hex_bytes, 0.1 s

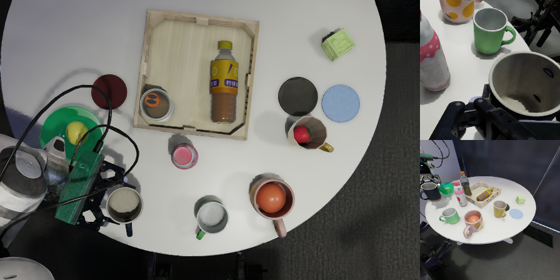R -176 931 -92, 67 66 -35, -37 -11 -92, 78. Camera 1078, 1 100 5, 100 -1 0

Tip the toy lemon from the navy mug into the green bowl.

7F380B87F81686283D936
